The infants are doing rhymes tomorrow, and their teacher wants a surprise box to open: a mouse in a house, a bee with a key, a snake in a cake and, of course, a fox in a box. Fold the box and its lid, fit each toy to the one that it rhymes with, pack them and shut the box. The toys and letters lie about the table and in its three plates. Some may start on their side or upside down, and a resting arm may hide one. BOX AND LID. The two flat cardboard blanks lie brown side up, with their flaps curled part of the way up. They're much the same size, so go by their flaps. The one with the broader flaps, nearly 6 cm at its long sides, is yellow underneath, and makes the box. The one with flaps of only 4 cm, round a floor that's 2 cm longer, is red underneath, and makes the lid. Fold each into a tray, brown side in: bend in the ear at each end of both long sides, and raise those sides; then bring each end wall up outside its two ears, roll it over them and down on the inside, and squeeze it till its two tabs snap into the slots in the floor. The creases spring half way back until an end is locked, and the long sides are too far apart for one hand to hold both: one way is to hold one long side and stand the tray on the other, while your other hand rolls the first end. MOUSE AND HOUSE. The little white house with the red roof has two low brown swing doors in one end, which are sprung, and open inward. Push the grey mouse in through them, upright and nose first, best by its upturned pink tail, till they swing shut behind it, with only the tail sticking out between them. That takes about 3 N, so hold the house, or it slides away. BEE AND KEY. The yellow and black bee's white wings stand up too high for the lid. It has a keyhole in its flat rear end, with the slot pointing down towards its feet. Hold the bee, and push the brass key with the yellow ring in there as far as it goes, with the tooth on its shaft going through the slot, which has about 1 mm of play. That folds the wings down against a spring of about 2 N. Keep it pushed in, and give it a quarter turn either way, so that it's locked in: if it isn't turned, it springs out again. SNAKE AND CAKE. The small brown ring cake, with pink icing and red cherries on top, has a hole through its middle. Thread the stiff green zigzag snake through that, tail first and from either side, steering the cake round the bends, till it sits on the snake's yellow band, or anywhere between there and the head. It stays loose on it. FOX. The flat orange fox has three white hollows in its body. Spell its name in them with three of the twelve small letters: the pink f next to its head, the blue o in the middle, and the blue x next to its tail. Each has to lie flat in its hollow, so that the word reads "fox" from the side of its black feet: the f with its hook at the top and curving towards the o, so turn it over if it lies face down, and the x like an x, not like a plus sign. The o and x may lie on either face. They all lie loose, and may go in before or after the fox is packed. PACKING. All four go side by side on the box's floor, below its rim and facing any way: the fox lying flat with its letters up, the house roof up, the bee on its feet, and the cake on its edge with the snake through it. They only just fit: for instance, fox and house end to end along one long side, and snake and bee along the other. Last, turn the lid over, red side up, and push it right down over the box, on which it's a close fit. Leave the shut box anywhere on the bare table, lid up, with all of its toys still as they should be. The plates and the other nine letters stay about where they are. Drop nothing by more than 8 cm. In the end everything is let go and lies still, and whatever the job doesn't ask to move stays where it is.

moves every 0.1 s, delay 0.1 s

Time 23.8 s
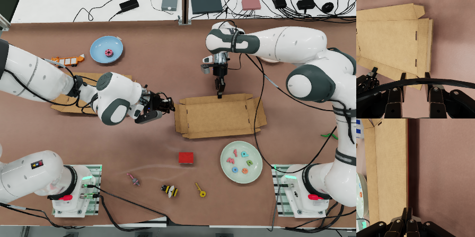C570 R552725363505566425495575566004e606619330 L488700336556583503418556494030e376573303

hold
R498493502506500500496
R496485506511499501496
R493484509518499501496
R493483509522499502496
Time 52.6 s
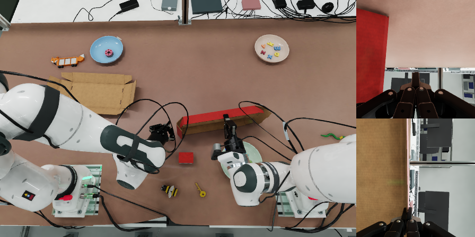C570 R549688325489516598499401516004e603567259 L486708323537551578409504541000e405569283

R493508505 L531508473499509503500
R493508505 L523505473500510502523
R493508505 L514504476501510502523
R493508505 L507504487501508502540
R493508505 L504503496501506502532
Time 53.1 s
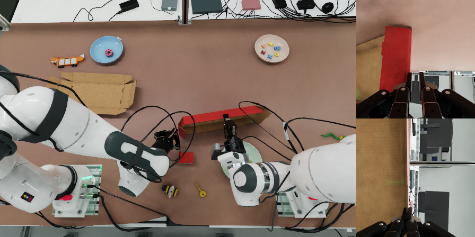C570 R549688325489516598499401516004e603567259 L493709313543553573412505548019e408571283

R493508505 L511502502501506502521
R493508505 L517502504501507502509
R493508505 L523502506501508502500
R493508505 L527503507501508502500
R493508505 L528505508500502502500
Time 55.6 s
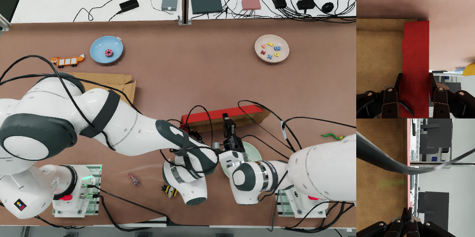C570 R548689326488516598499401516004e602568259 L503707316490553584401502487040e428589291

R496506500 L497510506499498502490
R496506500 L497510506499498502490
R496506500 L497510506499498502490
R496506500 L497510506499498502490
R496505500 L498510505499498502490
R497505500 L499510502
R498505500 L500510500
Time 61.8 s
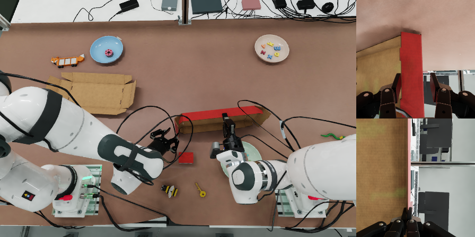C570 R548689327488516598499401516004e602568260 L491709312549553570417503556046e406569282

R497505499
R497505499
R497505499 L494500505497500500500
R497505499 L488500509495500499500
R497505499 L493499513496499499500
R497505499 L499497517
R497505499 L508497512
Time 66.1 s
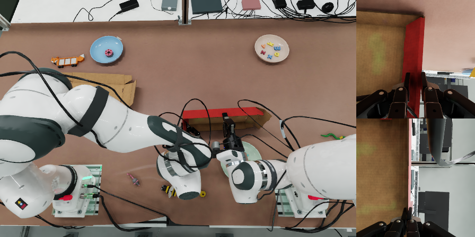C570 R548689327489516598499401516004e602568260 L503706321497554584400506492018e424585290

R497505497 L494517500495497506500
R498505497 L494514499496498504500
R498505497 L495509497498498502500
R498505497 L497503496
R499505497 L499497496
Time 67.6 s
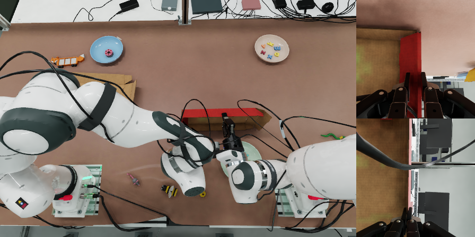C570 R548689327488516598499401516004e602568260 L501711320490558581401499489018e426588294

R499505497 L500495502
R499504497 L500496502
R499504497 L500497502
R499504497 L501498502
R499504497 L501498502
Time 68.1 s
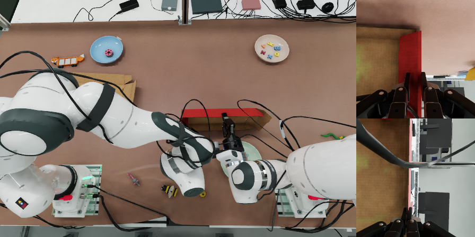C570 R548689327488516598500401516004e602568260 L501710320491558581401499489018e426588293

R499504497 L501499502
R499504497 L501499502
R499504497 L501499502500500499482
R499504497 L501499502500500499482
R499504497 L501500502500500499482
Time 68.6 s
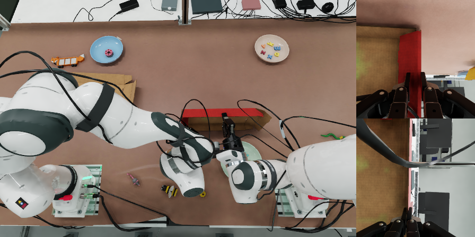C570 R548689327488516598500401516004e602568260 L501710320491557581401499489017e426588293

R499504497 L501500502500500499488
R499504497 L501500502500500500488
R499504497 L501500502500500500488
R499504497
R499504497
R499504497
R499504497
R499504497
R499504497
R499504497
R499504497
R499504497
R499504497
R499504497
R499504497
R499504497
R499504497
R499504497
R499504497
R499504497
R499497498499500499496 L500496500
R500490500500500500496 L500491500
R495491509492499500496 L496490503492499500490
R490491517484499499496 L492489504485499499490
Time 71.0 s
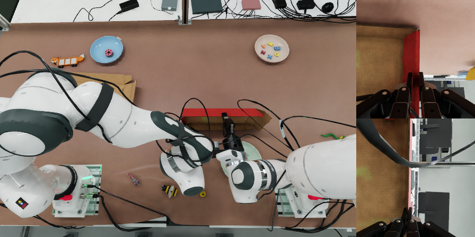C570 R548689328488516598500401516004e603568260 L501710321491558581401500489012e424587293

R486492525477498499496 L487488506478499499490
R482493527473496498496 L484488505475499499490
R480494526472495498496 L482489503475500499490
R480494524473495498496 L482490501475500499490
R480496523475494498496 L483492501476500499490
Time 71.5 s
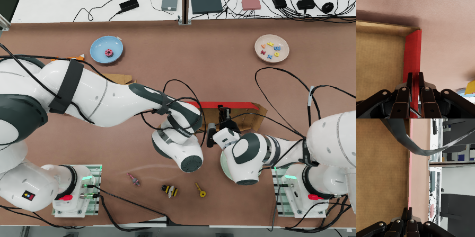C570 R544691338489544589500410544004e615563266 L498708326490578562401498486011e412580298

R480497524476494498496 L484494501475499498490
R480499525476495497496 L485496502475499498490
R480501525476496497496 L486497503475499498490
R479505525477496497496 L485500504474498498490
R479511527477496497496 L485503504474498498490
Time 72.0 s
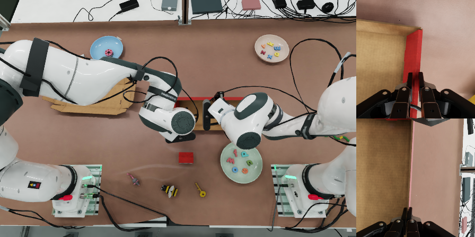C570 R538693347486570570497429570004e620562271 L492706330490592538401496486011e401577301

R479517527477495497496 L486507504473498498490
R481520526478495497496 L488511504471497497490
R487516519485495497496 L495511499477498497490
R489516517486495496496 L498513498475497497490e482527537
R494511508490496496496 L503511491481498498490e489523529
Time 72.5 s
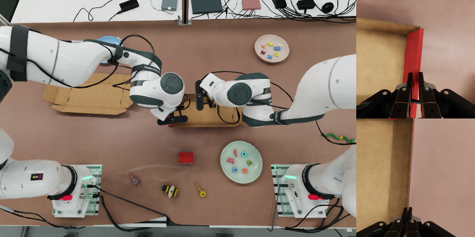C570 R531700358484589543495456590004e611567280 L484707337491599511401493485011e390579308

R492513511486496496496 L501511493478498498490
R490517515482496496496 L499512496475498498490
R487522519478496496496 L497514500471498497490
R486527521477496496496 L496517503468497496490
R486528519477496496496 L497519501468497496490
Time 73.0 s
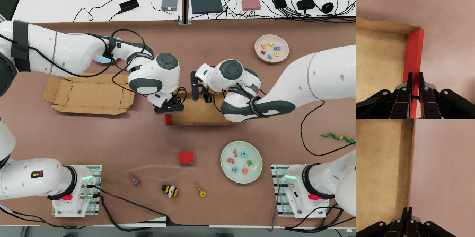C570 R527708363484596523492475597004e606573289 L481709341491599490402490485011e386586316

R489523513481496496496 L500518496473497497490
R490518509483496497496 L501517491475498497490
R492513504484496497496 L502513488478499498490
R492507503486496498496 L502510486480499498490
R493503502487496498496 L503507486482499498490
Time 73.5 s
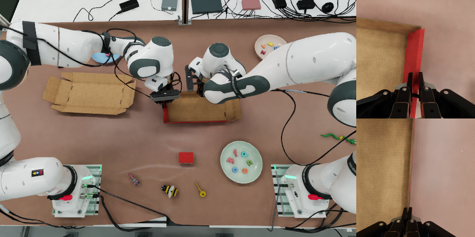C570 R523720369487599503491496599004e602584303 L477715346494594468402489485011e381598326

R494500501489496499496 L503506486483500498490
R495498500490496499496 L504505484485500498490
R496498498492496500496 L505506483487500498490
R497500497494496500496 L506508481489500498490
R498500495495496501496 L507508480490500499490
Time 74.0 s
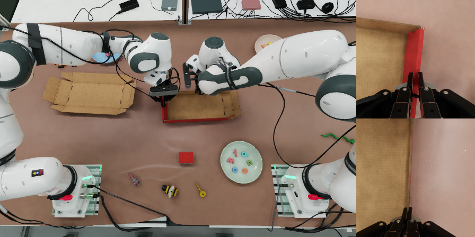C570 R521723371488599495491504599004e601589308 L476717348495591460402488485010e381603329

R499501494496496500496 L507507479490500499490
R499501494496496500496 L508506480491500499490
R500501495496496500496 L508506480491501499490
R499500495497496500496 L509505481492501498500
R499500495497496500496 L510505481492501498500
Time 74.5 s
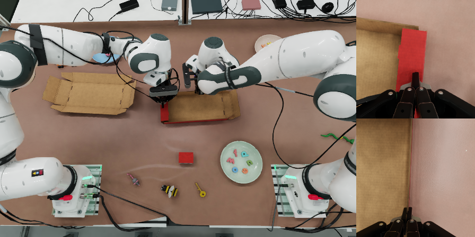C570 R521723372488599494491505599004e600590309 L475718348495591458402487485000e380604330

R499500494497496500496 L510505481492501498500
R499500494497496500496 L510505481492500498500
R499500495497496500496 L510505481492500498500
R499500494497496500496 L510505484493500498500
R499500495497496500496 L508505489495500498500
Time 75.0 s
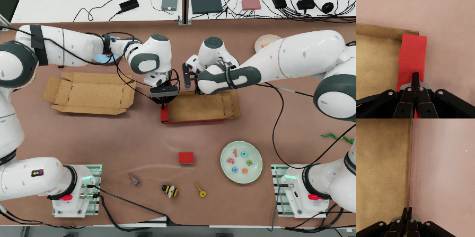C570 R521723372488599494491505599004e600590309 L476718346495590456402487485000e381605330

R499500495497496500496 L505504494497500499500
R499500494497496500496 L502502498
R499500495497496500496
R499500495497496500496
R499500494497496500496
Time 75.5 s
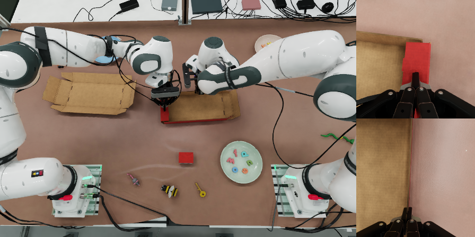C570 R521723372488599494491505599004e600590309 L478719343496588452402488486000e381607332

R499500494497496500496
R499500495497496500496
R499500495497496500496
R499500495497496500496
R499500495497496500496
R499500495497496500496
R499500495497496500496
R499500495497497500496
R499500496498499500496
R499500497498500500496
R499500498499502500496
R499500499500503500496
R499501500500504500496
R499500500500503500496 L498500502499505497514
L497500505497510494508
L495500505497509494515
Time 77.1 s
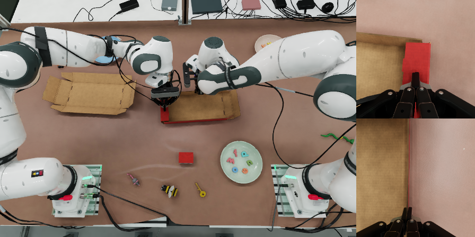C570 R521723372488599494494505600004e600590309 L478719343496587452402488487001e381607332

L491500505497505497500
L491500506498502498515
L489501505499501500508
L488501505499500500513
L487501505500500501507
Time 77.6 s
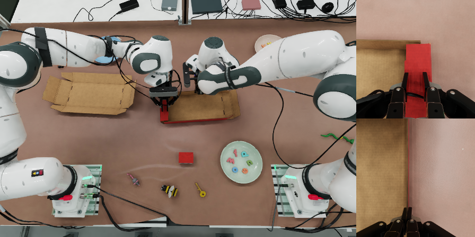C570 R521723372488599495495505600004e600590309 L478719343497586450400494494023e380609332

L485501505500500501512
L484501505500500501506
L485501505500500501506
R500500498 L486501505
R500500498 L487501505501501496500
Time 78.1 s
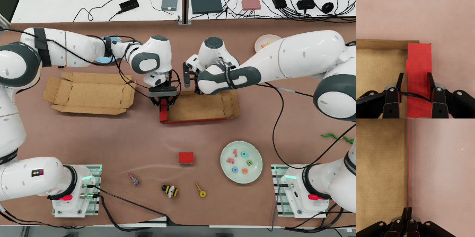C570 R521723372487599495495505600004e600590309 L477719343498586449400494494036e379609332

R500500498 L487502505501501491500
R500500498 L488503506501500486500
R500500498 L489504506502499484500
R500500498 L491505507502499482500
R500500498 L495505507503499482500
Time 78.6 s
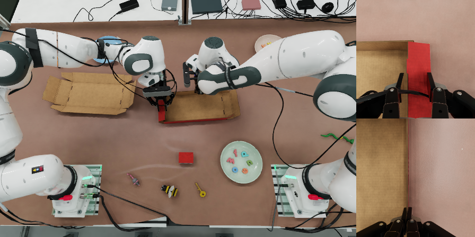C570 R521723372487599495495505600004e600590309 L475719343507586449400505495036e372609332

R500500497 L499504507503499481500
R500500497 L503502508504499481500
R500500497 L505500508504499480500
R500500496 L508499509504499480500
R499500496 L508498509504499480500
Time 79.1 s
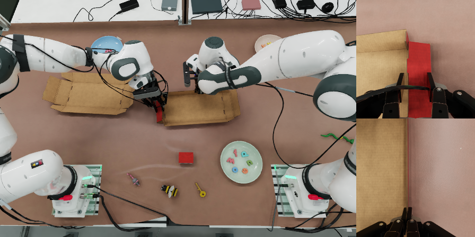C570 R521723373487599495495504600004e600590309 L472722344524582449403525495036e359613332

R499500495 L509498509504499480500
R499500495 L508497508503499485500
R499500495 L506495506503499491500
R499500495 L504494505503499495500
R499500495 L502493505503500498500
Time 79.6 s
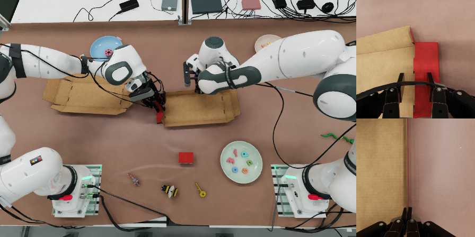C570 R521723373487599495495504600004e600590309 L474723345540577450410542494036e350620332

R499500495 L500493505503500499500
R499500495 L498494505503500500500
R499500495 L496496504
R499500495 L495498503
R499500495 L495499501
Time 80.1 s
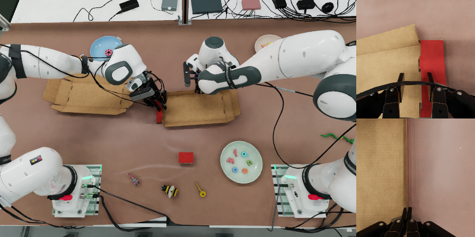C570 R521723373487599495495504600004e600590309 L475722345541577451411544495036e349620332

R499500495 L496500500
R499500495 L498500500
R499500495
R499500495
R499500495
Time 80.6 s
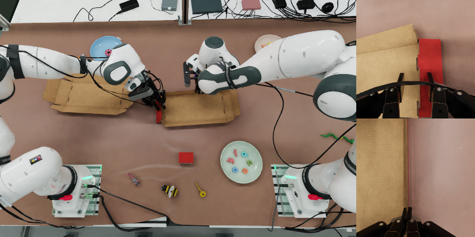C570 R521723373487599495495504600004e600590309 L474721346541577452411545495036e348620331

R499500495499500500514 L500490500
R499500495 L500480500
R499500495 L499471499
R498497494499499500492 L495467499
R496494495501499498490 L486469496505500503500
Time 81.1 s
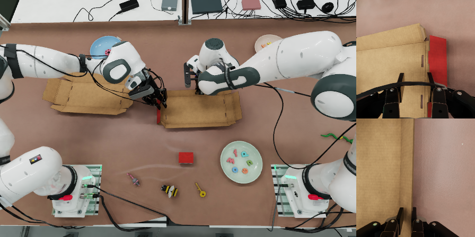C570 R522726373488599495496505600017e600591309 L476716346543577452411546494036e347619330

R497495495502498495490 L478472494509499505500
R499500496502498493495 L464478488520496507464
R502505498503498491500 L452483485529493509464
R503507499503498489500 L442486480534492511466
R503509499503499489500 L434489477537491513481
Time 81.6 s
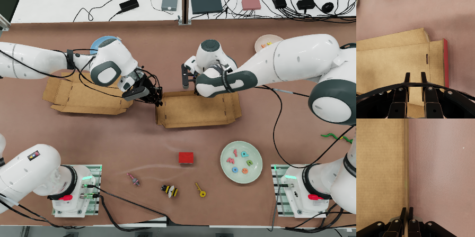C570 R520725372491600498496502600008e597590307 L472705344546584470412547498011e341606321

R503508500501499491500 L430493478538491515500
R503507501501499493500 L428496481539490517500
R503506502500499495500 L442505490528492516500
R503505503500499496500 L457515498517494515500
R503505504500499497500 L474517507508497511500
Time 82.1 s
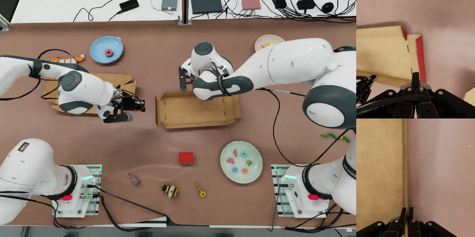C570 R520726371498600499496501600008e594591306 L454697334540591511409540507000e342574291

R503505504500499497500 L490507515505498506500
R503505504500499497500 L498498518504499502500
R503505504500499497500 L501495518503499501500
R503505504500499497500 L502494518503499501500
R503505504500499497500 L501495516503499501500
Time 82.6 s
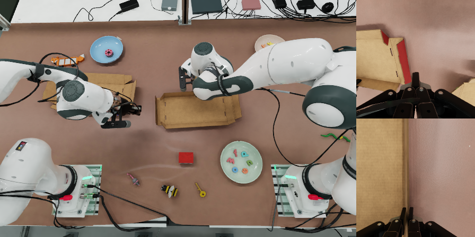C570 R520726371498600499496501600008e594591306 L450701333534593515406533507000e351568285

R503504504500499497500 L501497512
R503504504500499497500 L499500507
R503504504500499497500 L499502503
R503504504500499497500 L499502501
R503504504500499497500 L500502500
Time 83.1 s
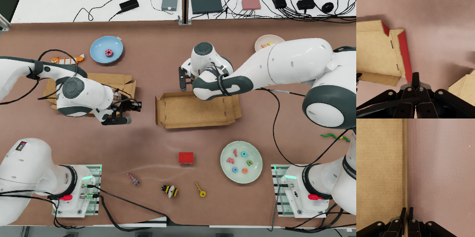C570 R520726371498600499496501600008e594591306 L450700337534593517406533507000e352568285

R503504504500499497500
R503504504500499497500
R503504504500499497500
R503504504500499497492
R503504504500499497492
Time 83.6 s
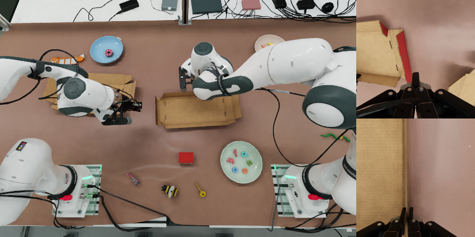C570 R520726371498600499496501600008e594591306 L450700337533593517406532508000e353567285

R503504504500499497492
R503504504
R503504503
R503504503
R503504503
R503504503
R503504503
R503504503
R503504503
R503504503
R503504503
R503504503
R503504503
R503504503
R503504503
R503504503
R503504503
R503504503
R503504503
R503504503
R503504503
R502502502
R501501501
R501499500
R500497499
R504486499507499498496
R507476499514499499496
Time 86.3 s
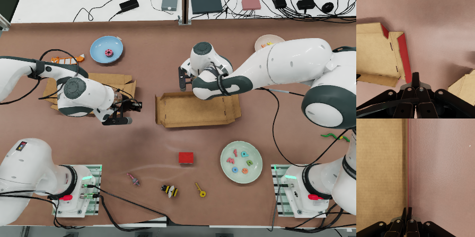C570 R520726371499600499495501600004e594592306 L450700337533593517405532507000e353567285

R512466498520498500496 L504502494505500501500
R517457492522498500496 L508504489510500502500
R522451486522498501496 L510507484515501503500
R525448483522498501496 L506516481518501506500
R527450480521498502496 L502524479518501508500
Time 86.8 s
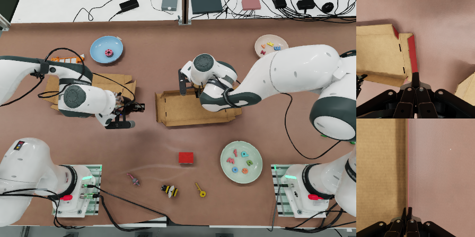C570 R521719373499597524493476597004e594585297 L455697334535590526406534509000e359564280

R527453478521498502496 L505525481518501508500
R527457476520498502496 L509518484519502507500
R526460474520499503496 L514512486520502505500
R525462473519499503496 L515508485518503504500
R524464472519498503496 L510509484517503504500
